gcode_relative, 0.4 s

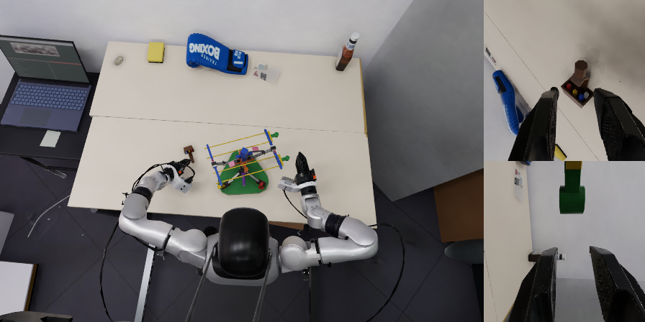R 317 -170 220, 97 23 -4, 4 1 100, 26. L 325 237 56, 63 -39 -67, -38 60 -70, 28. Camera -13 14 1079, 33 1 -94, 6 -100 1

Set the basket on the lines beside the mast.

T1 G91 G1 X0.0 Y0.0 Z0.0 A0.0 B0.0 C0.0 S26.8
T2 G91 G1 X14.5 Y-11.0 Z-18.1 A0.0 B0.1 C-0.3 S27.5
